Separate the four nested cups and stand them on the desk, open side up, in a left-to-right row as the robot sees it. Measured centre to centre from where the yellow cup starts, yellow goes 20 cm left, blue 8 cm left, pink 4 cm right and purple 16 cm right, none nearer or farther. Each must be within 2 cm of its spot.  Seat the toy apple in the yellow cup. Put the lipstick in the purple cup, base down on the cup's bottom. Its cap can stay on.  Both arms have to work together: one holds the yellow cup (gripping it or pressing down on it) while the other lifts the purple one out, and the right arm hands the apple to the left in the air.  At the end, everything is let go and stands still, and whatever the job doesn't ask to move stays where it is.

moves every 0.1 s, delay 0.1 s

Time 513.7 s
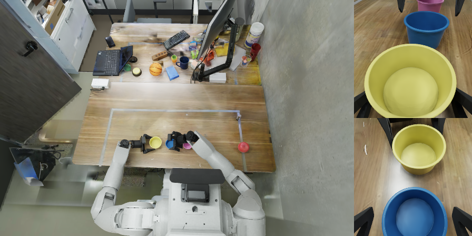C567 R483835345429570502504502600089e594809263 L452847346592536513514500401088e396798234

R536493495500510502500 L481482497
R538504489499512501500 L489474497
R536506486498511501500 L495468498
R534505487498511502500 L502464499
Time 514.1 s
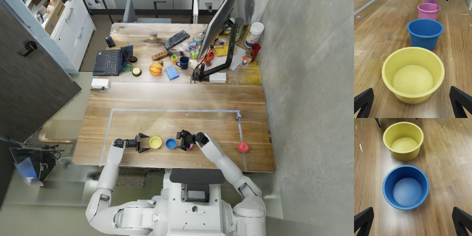C567 R497830345428568514520501598089e602810253 L445839345592536514514500401088e391794233

R533503490499511502500 L505463500
R523502494499507501500 L504476500
R524504491499507502500 L507481499502500500500
R529500494500510503500e506500465 L510481500502500499500
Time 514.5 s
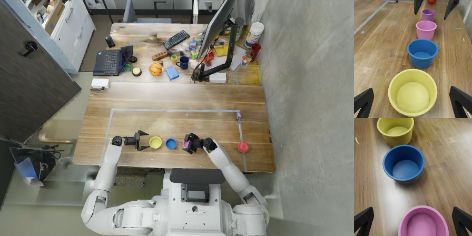C567 R509830342428566522532503595089e607810239 L447826346592536513514501401088e387791231

R536502491499512502500 L517481499504501499500
R534505487498511502500 L519482501506501499500
R534504488499511503500 L523486501507501498500
R533503488499511503500 L525491501508501498500
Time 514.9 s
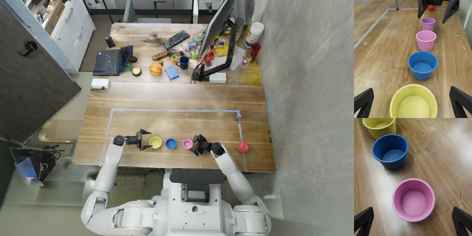C567 R522830340430563534547504588089e608810226 L453819345593534514513507401088e388791230

R535503490499512502500 L527495501509501498500
R533502490499512503500 L528497500509501498500
R533502490499512503500 L529497500509501497500
R532502490499511503500 L528497501509501497500
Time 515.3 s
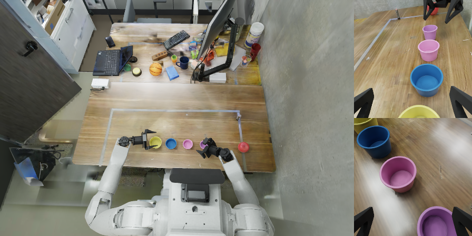C567 R538830337435561546562506578089e609808211 L463817345594530517512519402088e392795230

R532502490499511503500 L528497501509501498500
R533501491499512503500 L528497501509501498500
R533501491499512503500 L528495502509501497500
R531501490499511503500 L527496503509501497500
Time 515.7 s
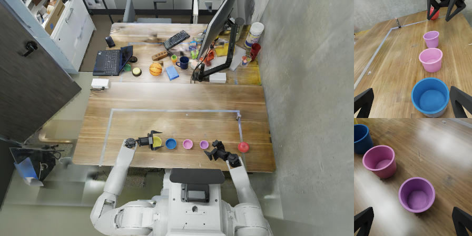C567 R552830335442558556574509567089e606806198 L473817345595525519511530405088e397799229

R532501491499512503500 L527496502510501497500
R533501492500512503500 L528495502510501497500
R533501492500512504500 L528495502509501497500
R533501491499512504500 L528495502509501498500
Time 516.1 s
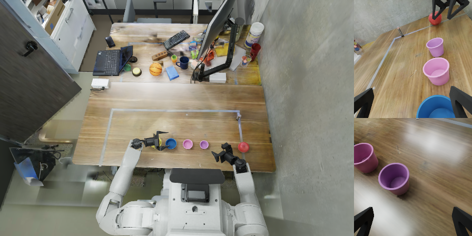C567 R565829332449557565582511555089e602804189 L482816345596520520511540409088e403803229

R533501492499512503500e489494480 L528495503509501498500
R532500493500512503500e489495482 L528495502509501497500
R533500493500511503500 L528495502510501497500
R536500493500512502500 L527496502510501497500
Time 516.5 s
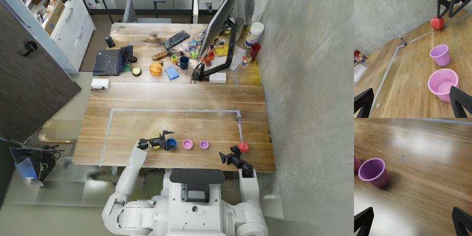C567 R580829329459554573591516539089e596802181 L494815345597514521511552415088e410807230

R534501493499512503500 L527496502509501497500
R533501493499512503500 L527495503509501497500
R534502494500512503500 L527496503509501498500
R534504494500512503500 L527496502509501498500
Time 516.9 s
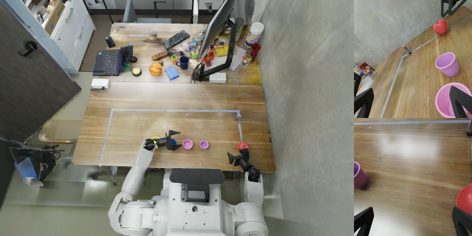C567 R595828326470553579595519524089e590802177 L505814345598508520511563423088e418810230

R533508496499512503500 L527495502509501497500
R530510498499510503500 L525496502508501497500
R519507499500506502500 L517497502505500498500
R516506501500505501500 L514497502504500498500
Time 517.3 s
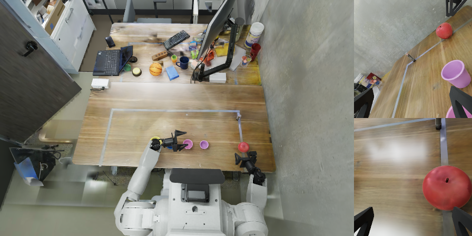C567 R608832324480553583597523509089e584803176 L514814345598503520512570430088e425813231

R516507502500505501500 L513497502505501499500
R514506502501504501500 L512498503504500499500
R513506501500504501500e502501502 L511497502504500499500
R510504501500503501500 L509497501503500498500e501500504
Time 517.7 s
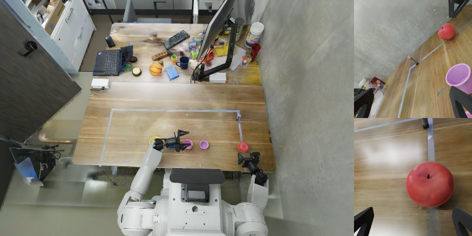C567 R613834324484552584597524504089e583804177 L519813345598501519512574434088e428814232

R508504501 L507499501e497499505
R508504501500502500500 L504499501
R507503502 L501500502502500501500
R506502502500502500500 L502499502
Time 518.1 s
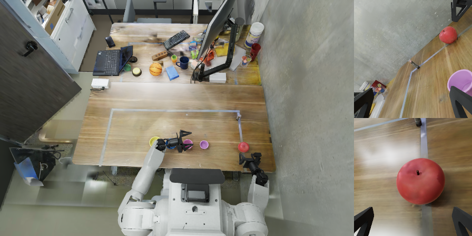C567 R616836324486552584597525501089e583804178 L522813344598499519513575435088e429814233

R507503502 L503499501502500500500
R506502501 L502498501
R503500501 L501498502e495499504
L501498502e495499504
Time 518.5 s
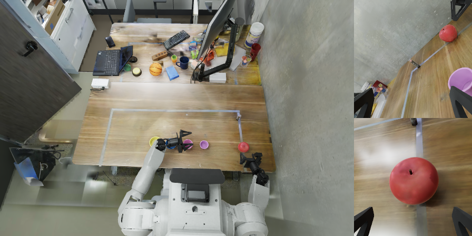C567 R618838324487553584597525499089e583804178 L522813345598499519513576437088e429814233

hold
hold
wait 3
R500503506
R499506511501501500500
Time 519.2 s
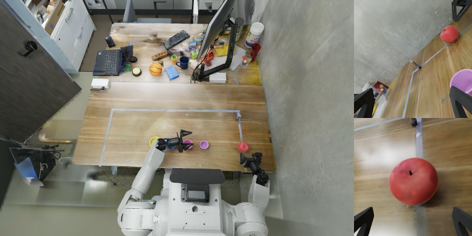C567 R618837325487552584597525499089e583805179 L523812345598499519513577437088e428814234

R498510521
R496513527
R495514529
R498512527
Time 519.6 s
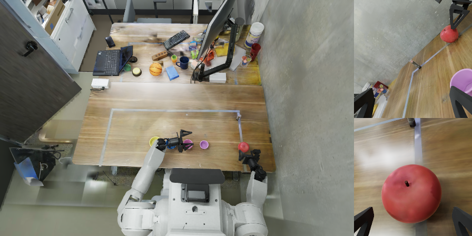C567 R617842333488552585597526498089e583808186 L523812345598499519513577437088e428814234

R499510521
R499508515
R499504508500500500473
R499502503500500500473
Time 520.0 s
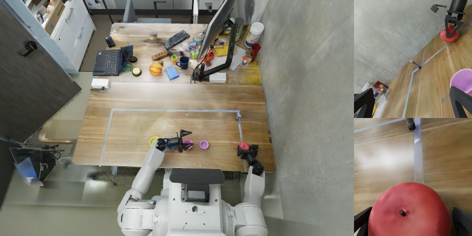C567 R617845340488551585597526498083e584811193 L523812345598499519513577437088e428814234

R500501500500500499485
R500502499499500500493
R501502499499500500493
R500501499500500500493
R498495499500499500490
R496488500501498501490
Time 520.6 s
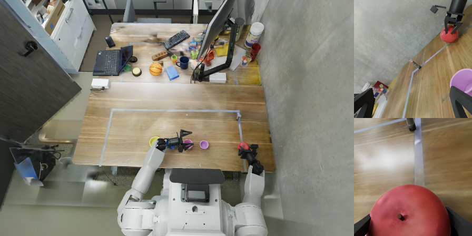C567 R617845341488551585597526498069e584811194 L523812345598499519513577437088e428814234

R493474499503495503490
R489461501505492505490
R493466501504494503490
R497477501502496501490
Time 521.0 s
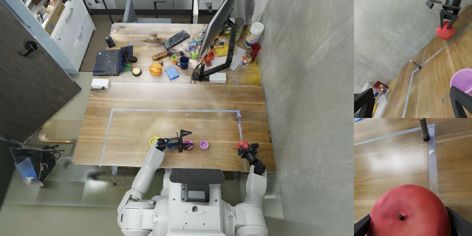C567 R613835341480547586595530506069e586810193 L523812345598499519513577437088e428814234

R497489500
R499496499
hold
hold
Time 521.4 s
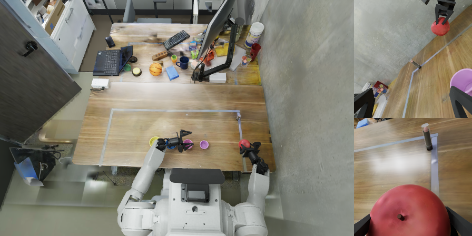C567 R614830342478545586595530509069e589810193 L523812345598499519513577437088e428814234

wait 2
R492499500501499501490
R485497501502498502490
R475495503503495503490
R467492504504494504490
R466491504504494504490
